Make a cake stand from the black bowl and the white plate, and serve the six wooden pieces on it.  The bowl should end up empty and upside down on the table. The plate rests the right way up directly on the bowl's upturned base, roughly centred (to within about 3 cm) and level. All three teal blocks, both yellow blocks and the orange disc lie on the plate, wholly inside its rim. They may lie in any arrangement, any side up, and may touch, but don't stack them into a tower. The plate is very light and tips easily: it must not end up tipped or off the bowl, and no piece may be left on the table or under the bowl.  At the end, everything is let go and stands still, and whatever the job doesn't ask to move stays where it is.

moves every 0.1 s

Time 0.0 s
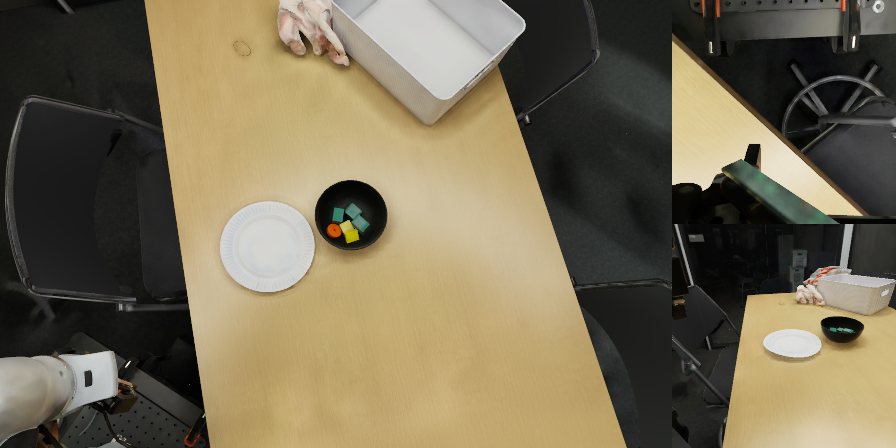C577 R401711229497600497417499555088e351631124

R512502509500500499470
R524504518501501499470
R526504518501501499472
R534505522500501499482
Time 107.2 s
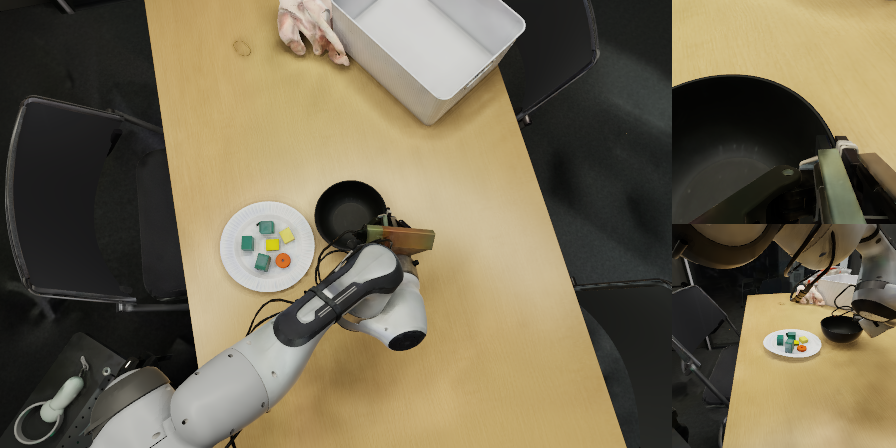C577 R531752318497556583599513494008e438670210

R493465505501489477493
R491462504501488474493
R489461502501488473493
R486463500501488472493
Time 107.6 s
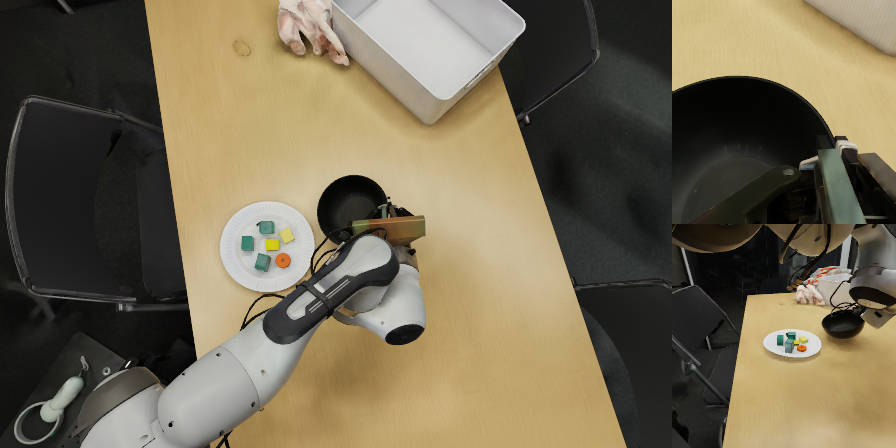C577 R531742322500554584599490506007e436666210

R484468498501488472493
R483471497501488472493
R482475496501488472493
R482476495502489472493
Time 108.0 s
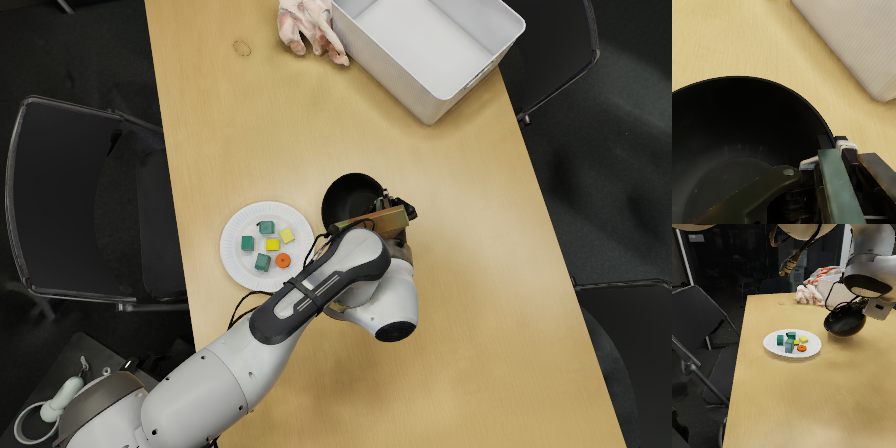C577 R529735324503553585592465519007e433661210

R481478495502489473493
R481479494502489473493
R480480493502489473493
R481481492502489472493
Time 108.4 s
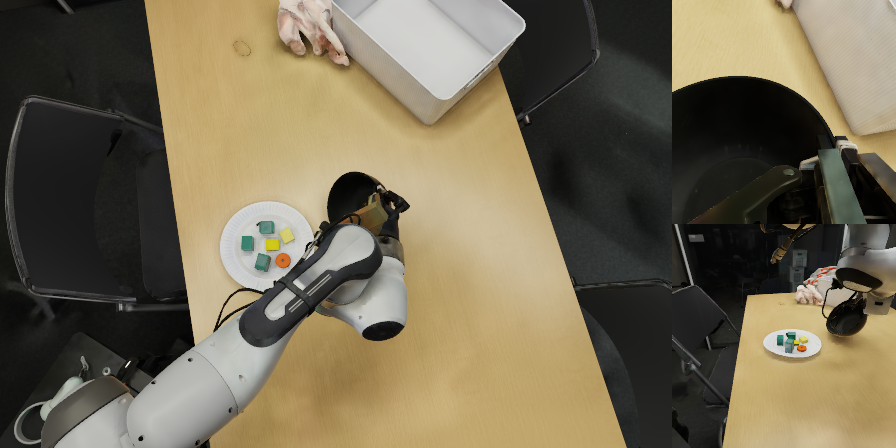C577 R526730326506550587577443528007e431656209

R480483491502489472493
R480484490502488472493
R480486489502488472493
R481486489501489472493
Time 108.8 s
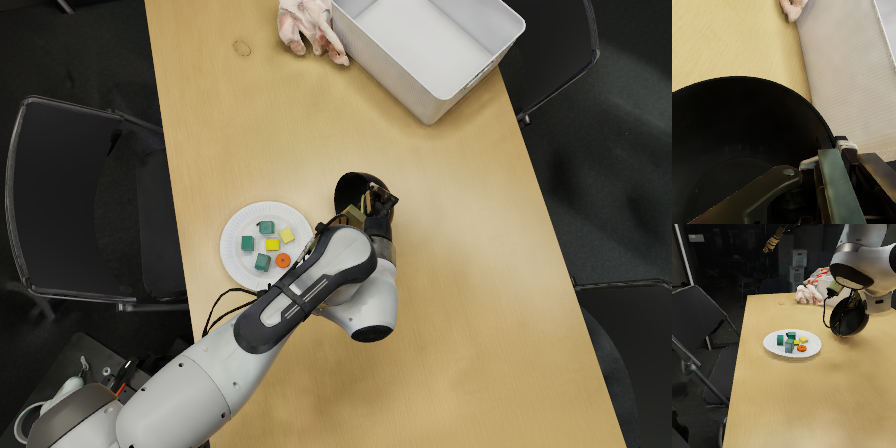C577 R522726326507545589556425534007e430653207

R481488488501489472493
R480489488501489472493
R480491487501489472493
R480492487501489471493
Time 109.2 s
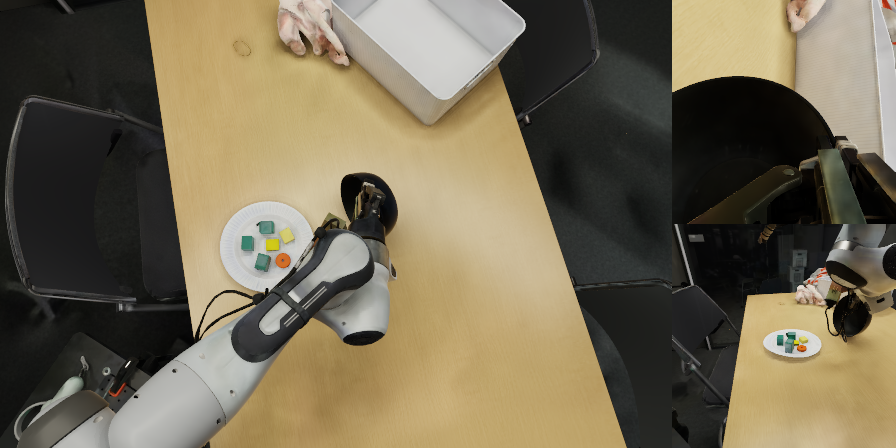C577 R519725326507542591531413538007e429650205

R481493486501489471493
R481493486501489471493
R481495485501488472493
R480496484502488472493
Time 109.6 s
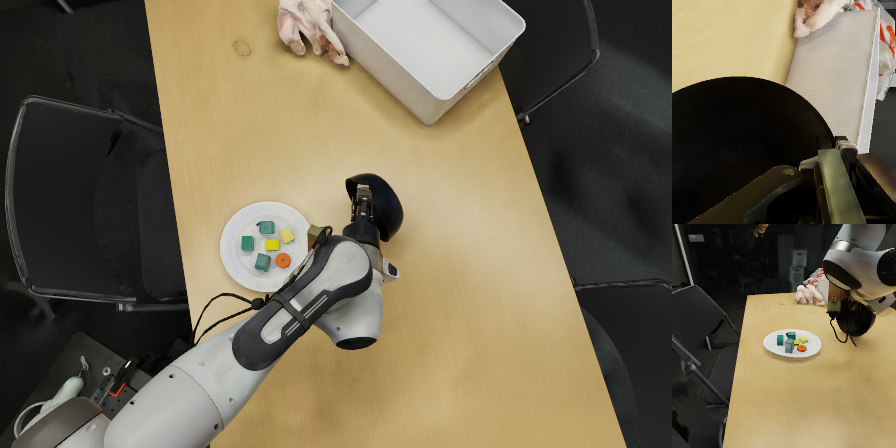C577 R517725325507538592503408538007e428648204

R480497484502488472493
R480499484502487472493
R481500484502487471493
R481502484502487471493
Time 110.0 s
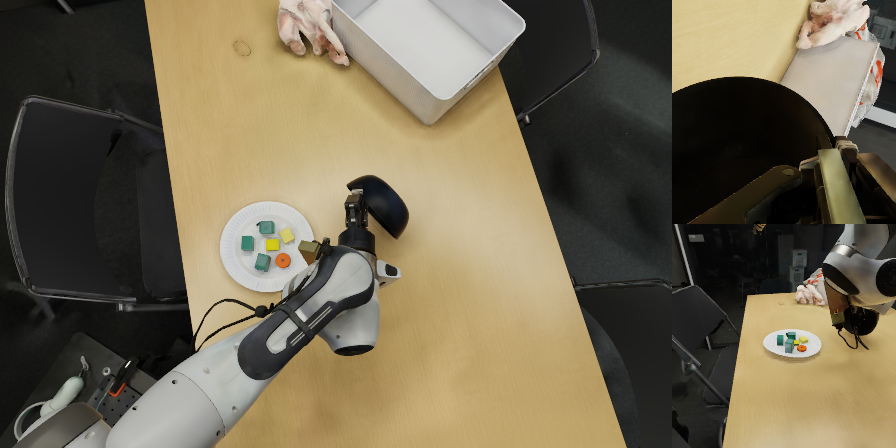C577 R514726323504535593475410535007e429647202

R483503484503488471493
R483505484503488471493
R484507484503488471493
R485509484502487471493
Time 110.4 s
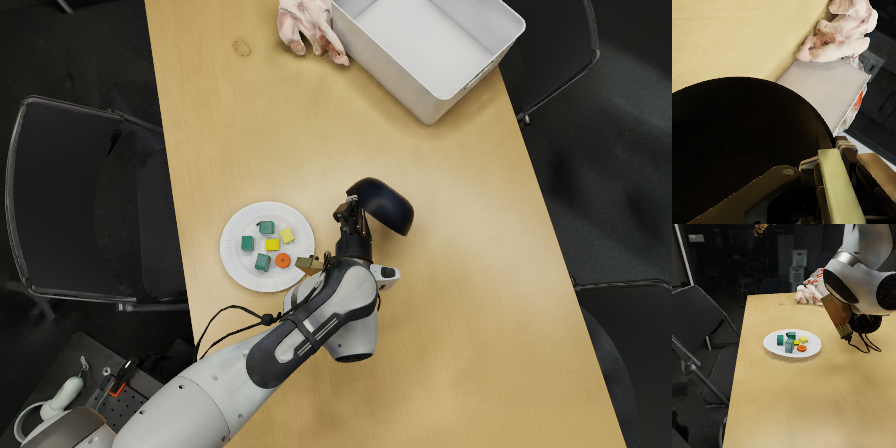C577 R511730321501532595449419528007e430648201

R487512484502487471493
R489516485503488471493
R491521485503488471493
R492525486503488471493
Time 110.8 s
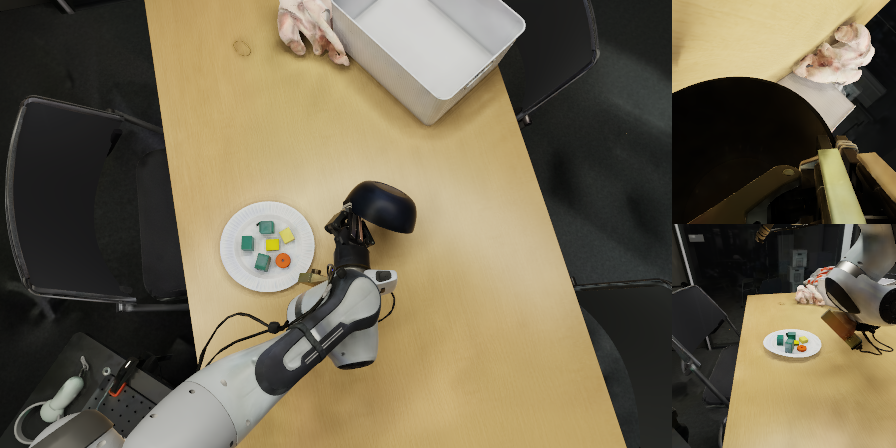C577 R509735318497531595427435519007e431649200

R494527486503488471493
R495526487503488473493
R497519490503491478493
R498515491502492480493
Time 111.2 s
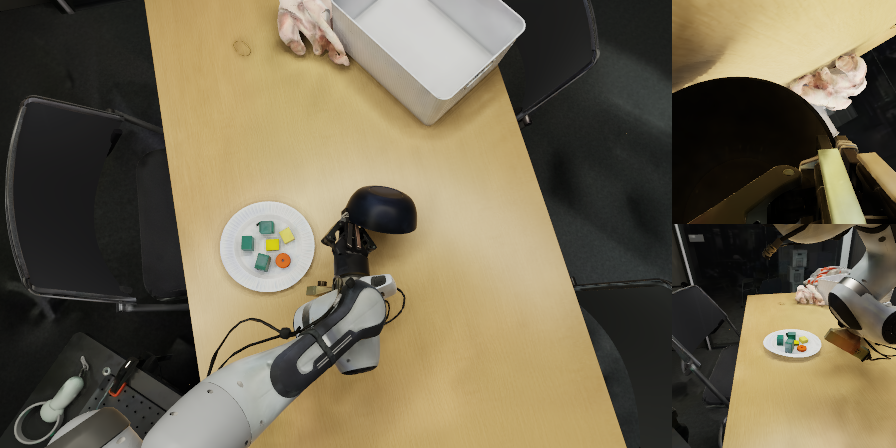C577 R508743315494530595413451509007e434652199

R499511493502493482493
R500509494502493483493
R500508495502493484493
R500508495501494486493
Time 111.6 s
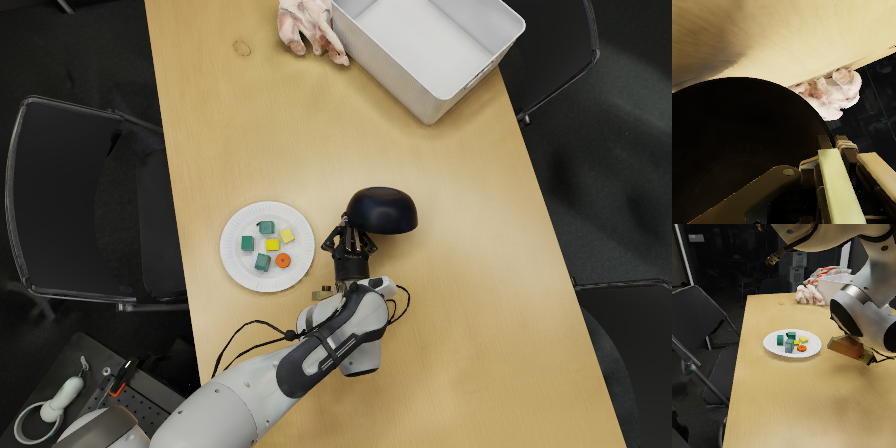C577 R508746313492530595408462504007e435654200

R500508496501495489493
R500508497501496491493
R500508497501497492493
R500506497501498493493
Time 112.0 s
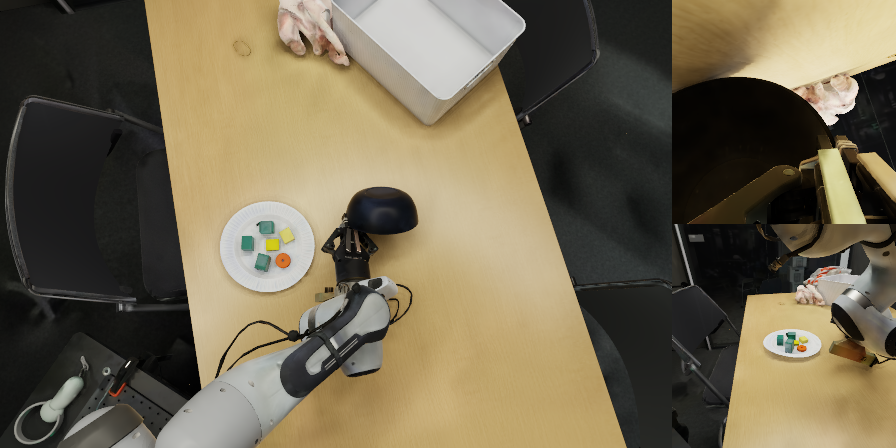C577 R508748313491529595406466502007e436655200

R500505497500498494493
R500504497500499495493
R499504497500499495493
R499504497500499495493
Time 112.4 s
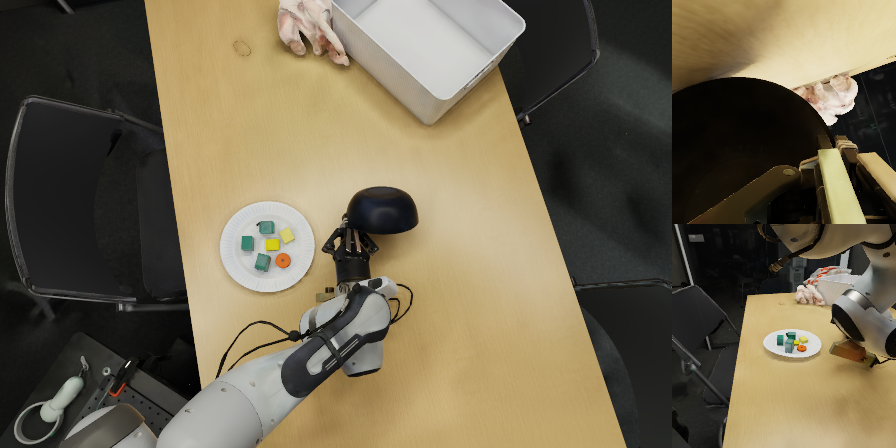C577 R508749313491529595406467501007e436656200

R499503497500499495493
R499503497500499496493
R499502497
R499501498
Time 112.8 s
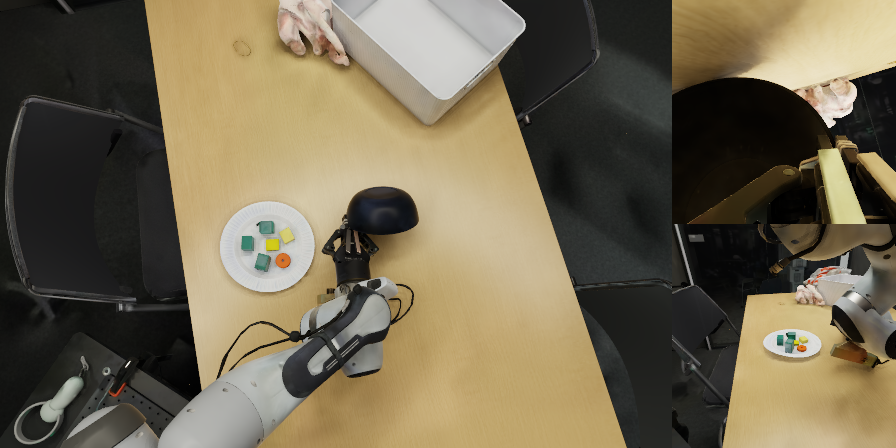C577 R508749313491529595404470500007e437656200

R499500498
R498499499
R498499499
R498499500
R498499500
R498499500
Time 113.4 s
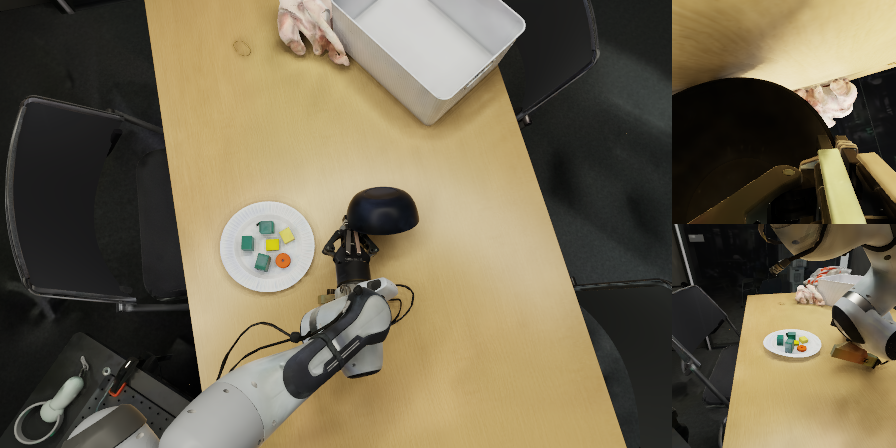C577 R508750313491529595404471500007e437656199

R498499500
hold
hold
hold
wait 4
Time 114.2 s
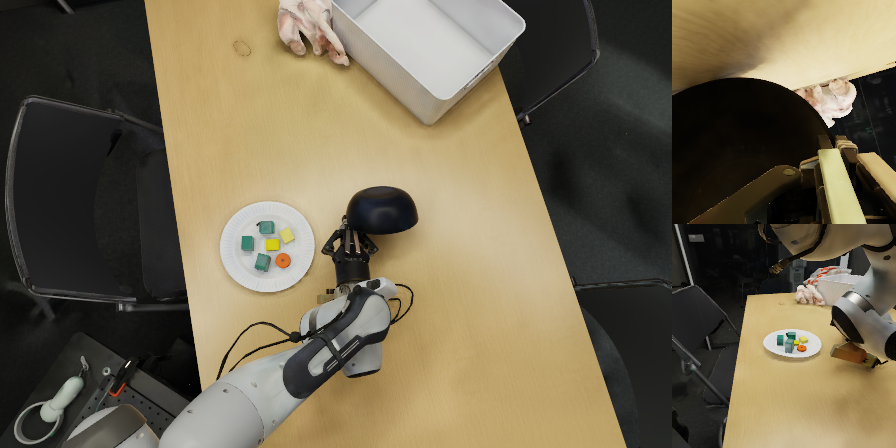C577 R508750313491529595404471500007e437656199

hold
hold
R499501499499500500495
R499501500500500500495
